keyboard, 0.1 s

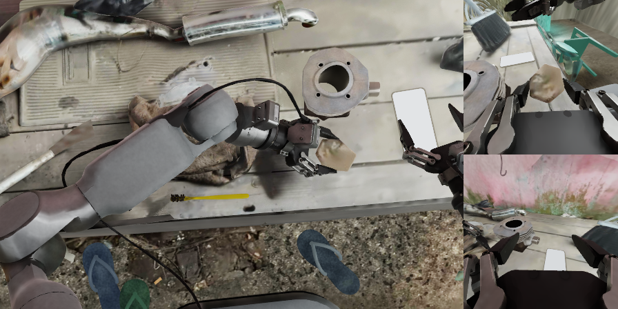R 362 958 296, -30 24 92, 95 -2 31, 100. L 205 1036 230, 81 57 -12, -11 -5 -99, 63. Camera 1119, 0 98 22, 100 0 0

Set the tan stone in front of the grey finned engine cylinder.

L> d1 f5 i1 e1 j1 x41
